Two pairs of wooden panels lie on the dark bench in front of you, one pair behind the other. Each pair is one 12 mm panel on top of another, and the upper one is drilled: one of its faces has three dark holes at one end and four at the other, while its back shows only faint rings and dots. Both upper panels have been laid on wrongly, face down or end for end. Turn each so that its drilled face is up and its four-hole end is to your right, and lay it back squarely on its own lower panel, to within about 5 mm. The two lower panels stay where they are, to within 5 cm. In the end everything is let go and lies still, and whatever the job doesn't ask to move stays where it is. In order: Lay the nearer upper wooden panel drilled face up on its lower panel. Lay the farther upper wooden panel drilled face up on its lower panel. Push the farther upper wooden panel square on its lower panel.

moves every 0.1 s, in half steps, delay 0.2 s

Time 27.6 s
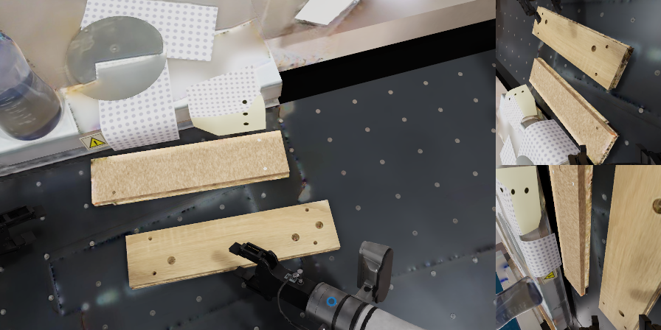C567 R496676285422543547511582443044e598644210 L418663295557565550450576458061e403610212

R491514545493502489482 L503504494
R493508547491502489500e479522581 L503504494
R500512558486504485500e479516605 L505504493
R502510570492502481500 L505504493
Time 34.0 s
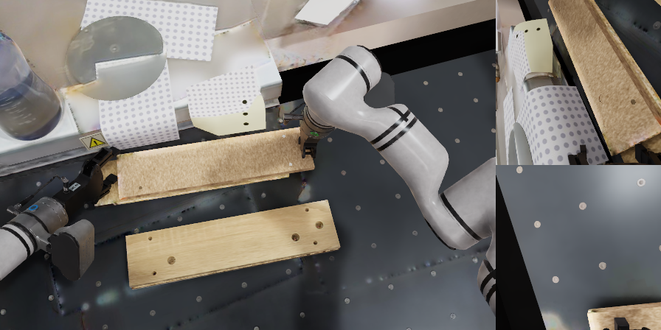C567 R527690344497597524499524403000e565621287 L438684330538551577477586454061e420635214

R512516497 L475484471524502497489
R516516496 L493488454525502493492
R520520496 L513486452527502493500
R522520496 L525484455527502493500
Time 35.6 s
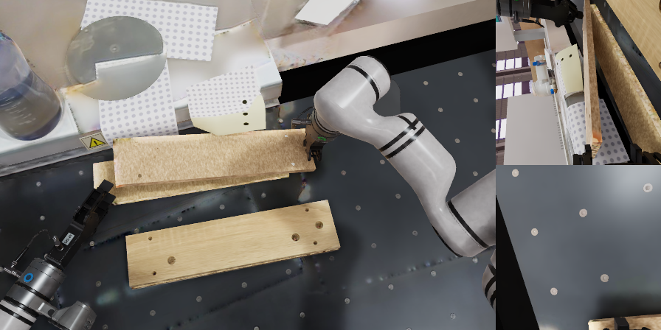C567 R531693345496597525499525403000e568624286 L440676314543514589480598495050e434647198

R507510491
R507510491
R507510491
R507510491
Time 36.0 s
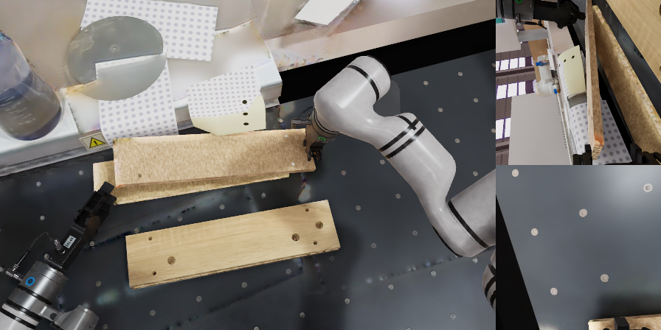C567 R531693345496597525499525403000e568624286 L441675314543512590480598496050e435648198

R507510491
R507510491
R507510491
R507510491
R507510491
R507510491
R507510491
R507510491
R507510491 L510496515500500500486
R507510491 L519490530500500502486
R507510491 L526490539500500504491
R507510491 L525492542
R507510491 L523498542500500504500
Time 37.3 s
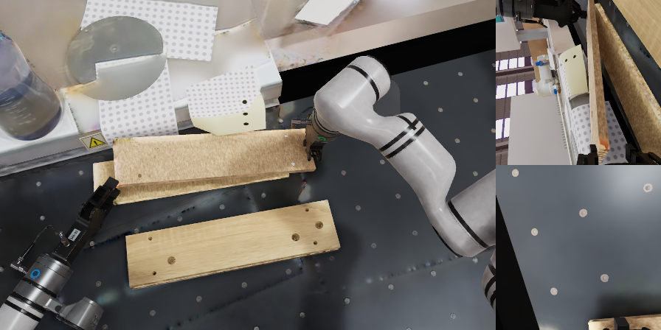C567 R531693345496597525499525403000e568624286 L443674317542513590480598496037e436648199

R507510491 L523500542
R507510491 L515502527500500502464
R507510491 L505502510500500500464
R507510491 L500502502500500500477
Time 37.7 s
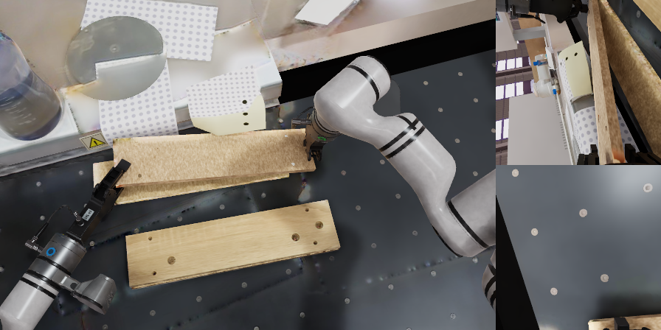C567 R531693345496597525499525403000e568624286 L447674325542513590478597496030e437648204

R507510491 L500500502500500500489
R507510493 L498500502500500500489
R507510493 L500500500500500500489
R526486495 L500500500
R544462499
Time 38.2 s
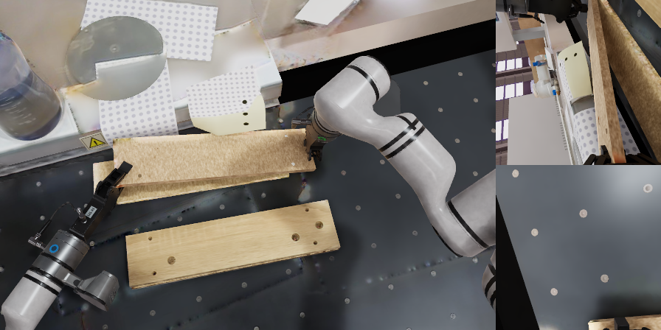C567 R531694345496597525499525403000e569623286 L448674325542514590478597496012e437648205

R549444509
R526438495500498516540 L501484488e487496477
R509438475495496533540 L503470475e485496457
R509452471495498531537 L501446472505506508490
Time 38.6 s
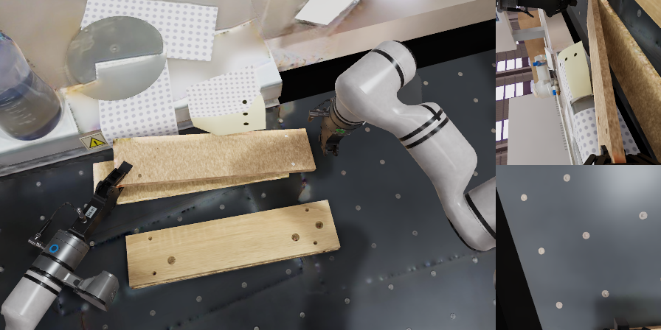C567 R537686344494597523499523403004e574622287 L448674325542514590477597495012e436648204

R507464475497500525517 L504432477508510515490
R499468476496498523505 L512426479508514519490
R502478486498498514500 L507450487505510511490
R502480484498498514500 L505450487507510511490
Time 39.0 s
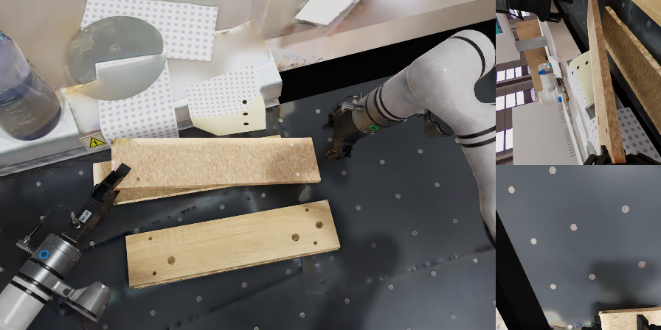C567 R537677339474594520496519402044e584624284 L450664320546515588471596499012e432646198

R497474476498496520500 L512438483507514513490
R499470474497498525500 L516422478510516517490
R500482484498498514500 L509448487507510513490
R500482482498498514500 L509450487507512511490
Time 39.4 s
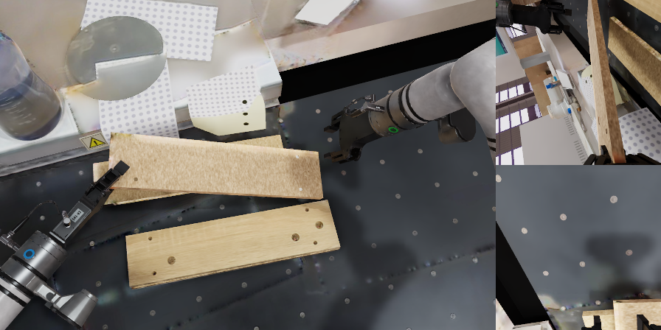C567 R537672335460590517495516401044e588626282 L453653317552516584463593506012e426642196

R495474474496496523500 L514438480509516513490
R497474472495498525500 L518424478512516515490e475478509
R497472468495498525500 L520428476514518517490e475478511
R492468465495496529500 L523430473514520521490
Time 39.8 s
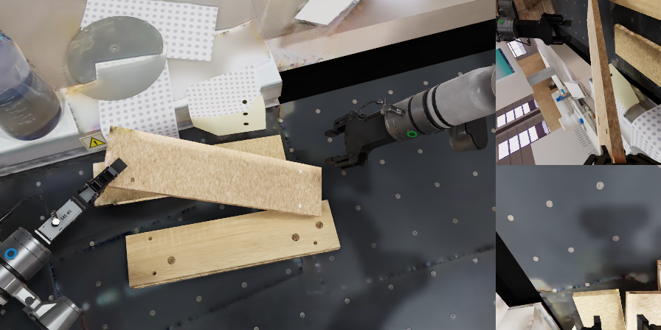C567 R536668330448584514495513401044e592628279 L455643313558517580455588514012e420638196

R495478470494496523500 L518444478512516515490
R493478469493496525500 L520442476514518515490
R490470461491494531500 L523440471516522518490
R493480471492496523500e520508478 L518450480513516513490
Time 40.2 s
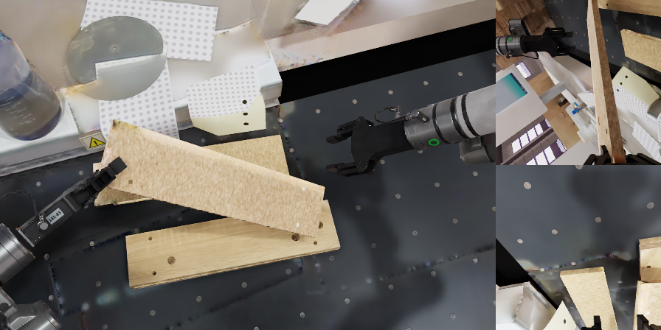C567 R535662324433573510495509401044e596631274 L459631308565518573447580528012e415633197

R493480469492496523500e520510476 L518454478513516513490
R490468465493496531500 L523446469518522516490
R489466457492496537500 L528436463520526518490
R487468451490494537500 L526442463520526518490
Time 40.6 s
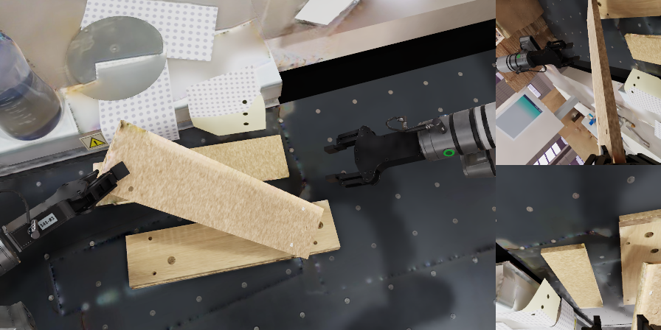C567 R533657318420559504497503400044e598633270 L463622302573519566443571543012e411628200

R485468453488492536500 L526446465522526518490e490480535
R483468454488492538500 L526448465524526516490e494484537
R483468454490492537500e503520470 L528452465524526514490
R485470451488492538500e503518468 L528454465523526512490
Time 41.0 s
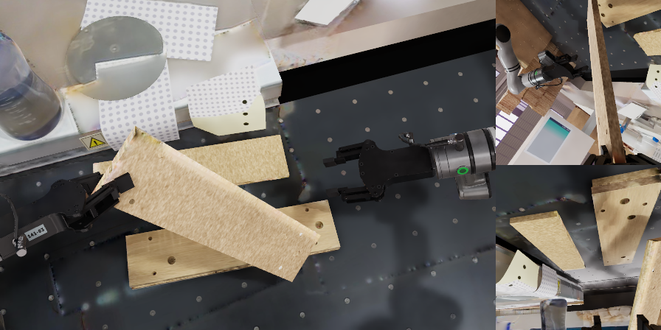C567 R530650309407536497502496400044e598638264 L468612295581520554445555562012e408623206

R486468459488494538500 L527458467525526511490
R481470458488492536500 L526460465525526511490
R479472454490490535500 L524464465525526509490
R477472454490490537500 L525466467527526509490
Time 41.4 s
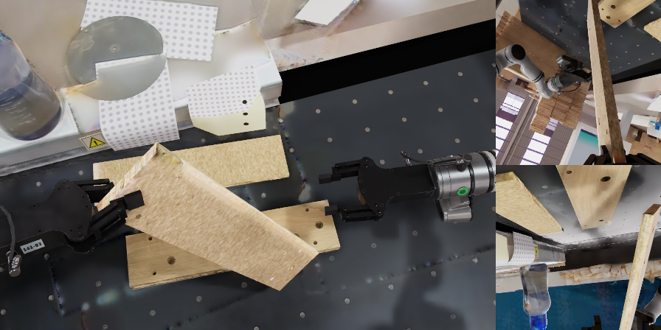C567 R527643300401510489510490401044e597642259 L474604287589520542453538580012e407620212

R477476458490490535500e486516479 L523470471525524507490
R478480466491492529500e492510483 L520472476521520504490
R486484479492496523500 L514478480516516502490
R491490489495498513500 L509484489510508501490
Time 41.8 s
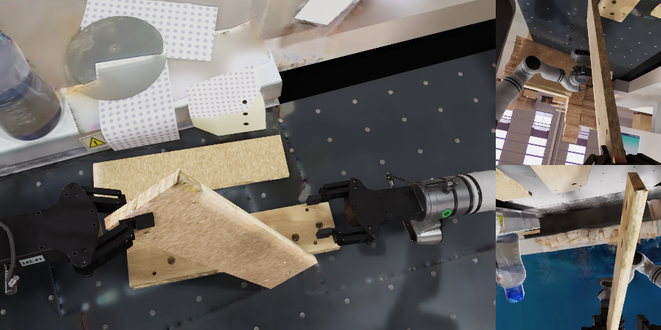C567 R522638291403485482520487403044e592646256 L478599281593521529467520592012e407617217

R491494487497496510500 L504488498
R488492485497496512500 L502492500
R488492483497494510500e504500498 L500492502
R490492485499496510500e510498499 L500492502
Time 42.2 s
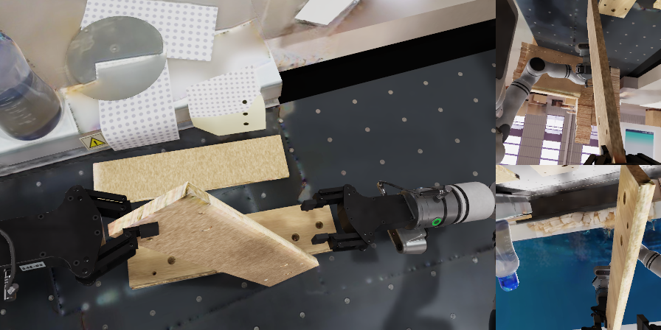C567 R520637288405474482522485404044e590647254 L480598279594521526471514595012e407616219

R496496496499500508500 L500492502
R493496495497498508500 L500492500
R491494491497496508500 L500492500
R491494489499496506500 L500492500
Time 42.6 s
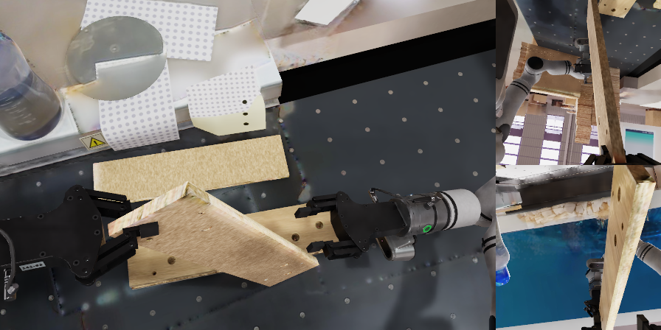C567 R518636286407468480526485404044e590647253 L480598279594521526471514595012e407616219

R495496492e508498501 L500492500
R498496496e512496501 L500492502
R502498504 L500494502
L500496502
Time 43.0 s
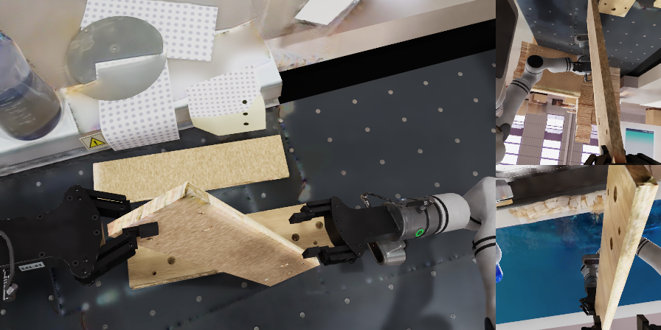C567 R517635284409464478528485405044e589647253 L480598279595520526471514595012e407616219

L500496502
L500496502
L500496502
hold
hold
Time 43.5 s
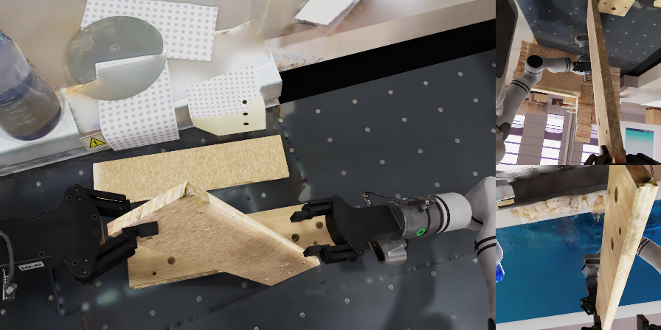C567 R517635284409464479528485405044e590647253 L480597279595520526471514595012e407616220

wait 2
R482492498500500500490
R465486494500500500490
R455482491502500500493
R455482489
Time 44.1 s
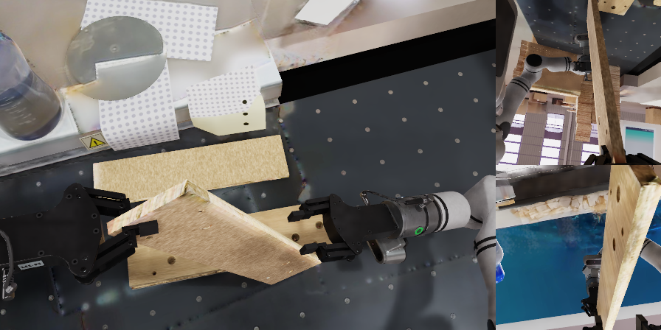C567 R515633284409465479528485405039e590648253 L480597279595520526471514595012e407616220

R455482489e495506489
R457484489e499502492
R477490496500500500465
R494496499500500500465
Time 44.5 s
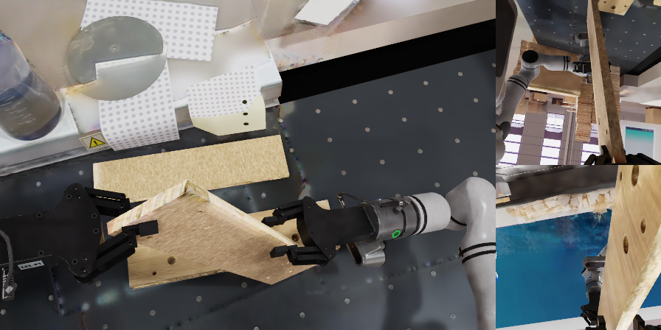C567 R506630282409465478528486405035e587649250 L480597279595520526471514595012e407616220

R498500500500500500478
R498500500500500500489
R498500500500500500489
R498500500500500502489
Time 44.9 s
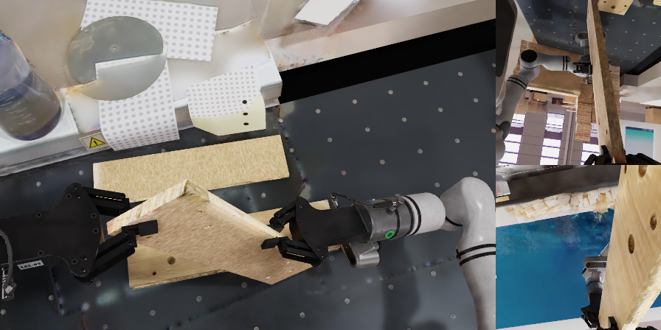C567 R504629282409465478528486405012e587649249 L480597279595520526471514595012e407616220

L500500500498502500515
L500500500498500500515
L500504498500500502512
R500496498 L500508498
R500496498 L498508498
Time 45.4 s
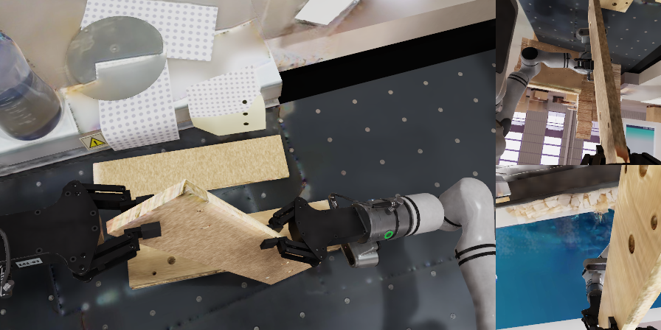C567 R504630282409465479528486405012e587649249 L480596279595519525472514595024e407616220

L498510498
L498510500
L471504491498500502536
L442498484498500502536
L427494480498500502524
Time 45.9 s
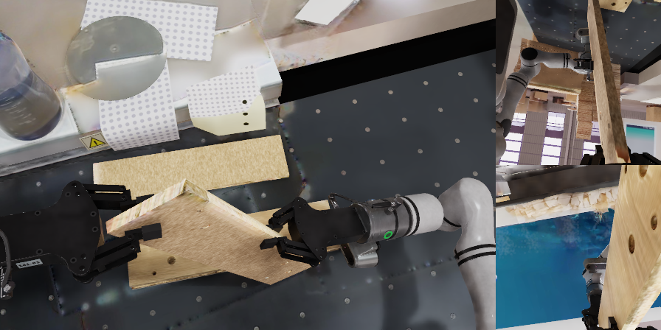C567 R504630282409465479528486405012e587650249 L479596279595519525472513595031e407615220

L450500487496500502506
R497500510510510495490e521496494 L455526495482492504500
R494502521521520492490e528496483 L448548500470486505500
R500504520515518492490 L460542498476488505500
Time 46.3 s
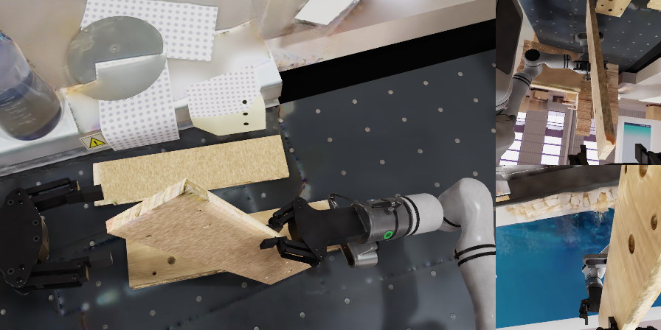C567 R503629282409465479527487405012e588649249 L468594276595519526471515594061e405611218

R494508521515518492490 L462542504476488503500
R489510527523522489490 L453552509468484503500
R492506521515516492490 L464542506476488503500
R490506519515516492490e519496488 L468540505478488502500
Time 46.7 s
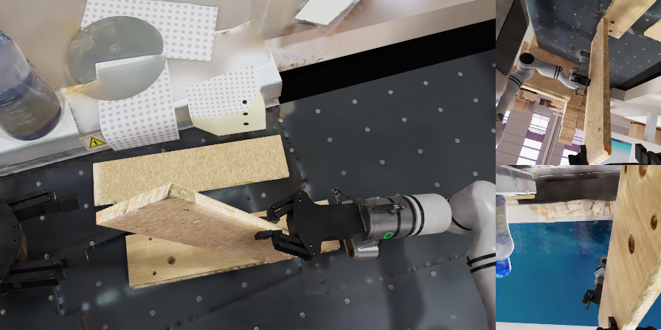C567 R502630286405473486514500401012e591649246 L460601278592525531462531587061e403609214

R485512528523522487490e520496484 L459554510468482501500
R484516536527526485490 L452564517464478502500
R482520534529524485490 L452562519466478502500
R477520533529522485490 L454560523466476500500
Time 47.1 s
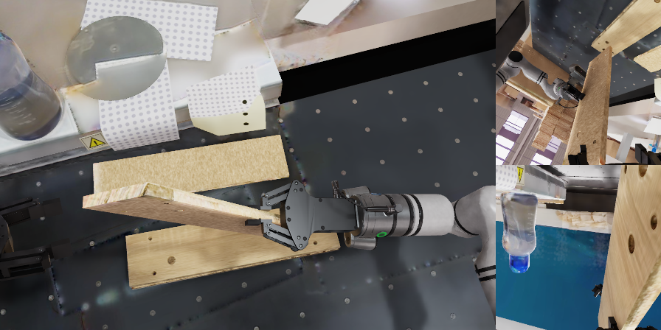C567 R499631290402480496501514401012e593649243 L452609280588531536453547575061e402608212

R475522533526522483490e511498489 L456560523466476500500
R475528533526522481490e513496491 L456562523466476500500
R480534534528520479490 L458562525468474499500
R478536537530520479490 L461560526470474499500
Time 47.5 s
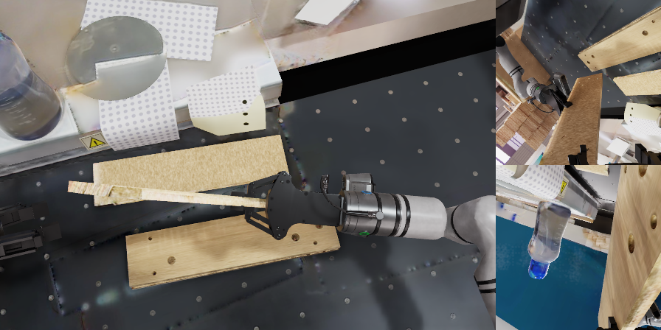C567 R494635297401491508489534407012e593650240 L443621286582539542443563553061e402607211

R473536533528518481490 L460560524470474497500
R473540533528518479490e504498500 L460562524469474495500
R476542535528518479490e509496505 L463560526471474495500
R480546536530516477490 L465560528471472495500
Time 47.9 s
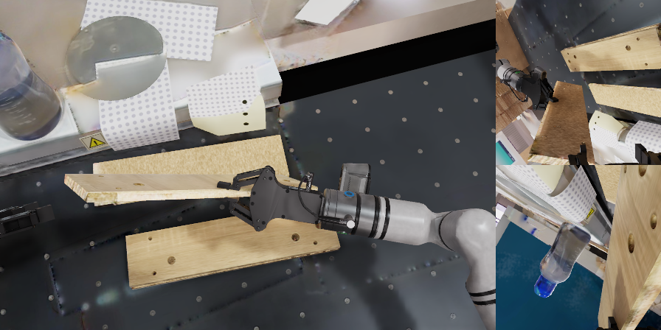C567 R488643303402503520485555418012e592650239 L435632292574547548437573527061e402606211

R478550539527516475490 L467558528471472495500
R471552533527514475490 L467558526473472495500
R471552533529512475490e490502515 L467558526473472495500
R473556533527512475490e490500517 L469558526475472495500
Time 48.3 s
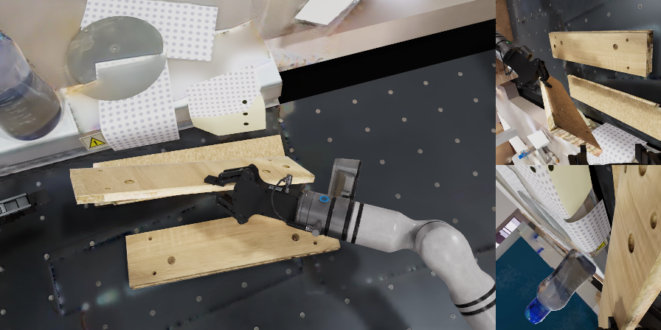C567 R483654309406515532488572431012e591650240 L428643298566554552438578498061e402607213

R480560536527510473490 L471554525477472494500
R487538526518508484490 L481538512485482496500
R484532520515506486490 L483534510488484497500
R484540522516506482490e477504507 L481538512483480496500
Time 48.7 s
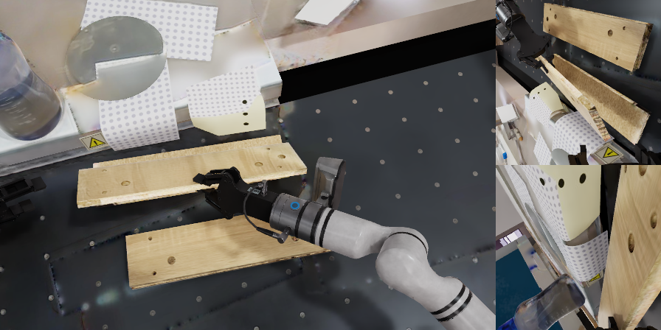C567 R478666315412525541498584446012e588651242 L421652304558559556444579474061e403608215

R484542522516506482490e481502510 L483538512485482496500
R490518515513504491490 L492524505492492499500
R494512515506502497490 L494522501492492499500
R493516513504502498490 L492522503492490497500
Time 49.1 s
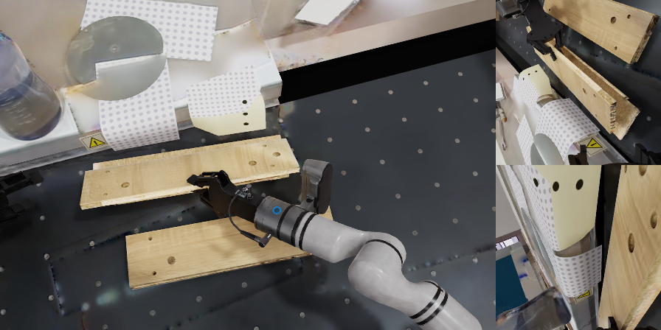C567 R475674318417531547506588453012e583652242 L417658307552562558451578461061e404609216

R493518513 L492522501492492499500
R493512511e509494523 L492522499492494499500
R495508511e513492527 L496516500494496499500
R502508514508500497490 L498516498494496499500
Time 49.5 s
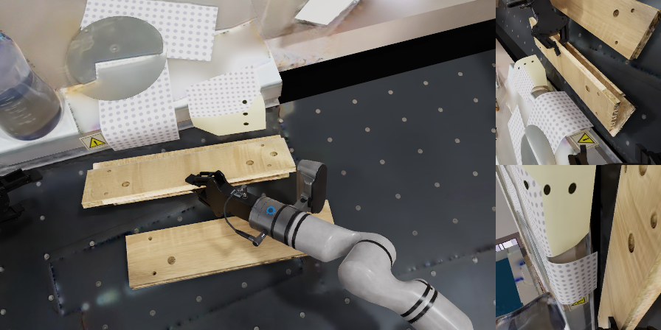C567 R474678319418532547507588454012e582652243 L416660309550563559455577455061e404610216

R502506514506502497490 L498514498494496499500
R497506508 L496514498494496501500
R497506508e504496516 L496514498496496500500
R497502508e506494517 L500512496
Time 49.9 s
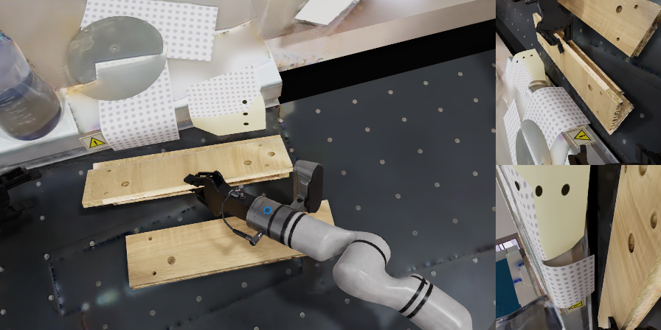C567 R473681320418532548508589455012e583651247 L414662310548564560458577451061e404610217

R501498510506500497490 L501512494
R503494508 L501510492
R502494504 L501510492
R500494502 L499510492
